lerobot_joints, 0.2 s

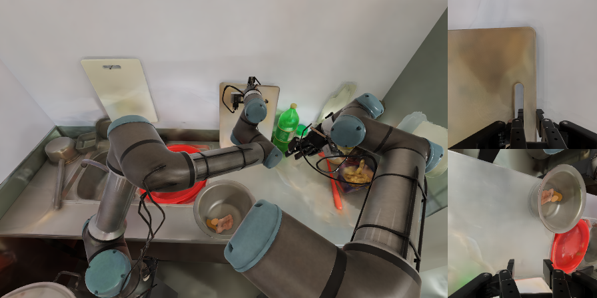R joints 53 -107 109 -82 -64 -45, 405 -296 317, 13 45 -88, -14 89 43, 46. L joints 36 -57 79 -175 -39 69, 740 -137 406, 96 -1 -28, 28 0 96, 21. Camera -111 -42 928, 66 2 -75, 3 -100 1
{"right_j1.pos": 53.3, "right_j2.pos": -107.2, "right_j3.pos": 109.5, "right_j4.pos": -81.7, "right_j5.pos": -64.2, "right_j6.pos": -45.2, "right_grip.pos": 52, "left_j1.pos": 35.9, "left_j2.pos": -56.8, "left_j3.pos": 78.6, "left_j4.pos": -175.2, "left_j5.pos": -39.2, "left_j6.pos": 68.9, "left_grip.pos": 24}

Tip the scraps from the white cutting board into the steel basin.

{"right_j1.pos": 55.5, "right_j2.pos": -107.3, "right_j3.pos": 107.5, "right_j4.pos": -81.1, "right_j5.pos": -68.2, "right_j6.pos": -40.0, "right_grip.pos": 51, "left_j1.pos": 36.4, "left_j2.pos": -55.6, "left_j3.pos": 78.1, "left_j4.pos": -176.0, "left_j5.pos": -39.7, "left_j6.pos": 69.1, "left_grip.pos": 0}
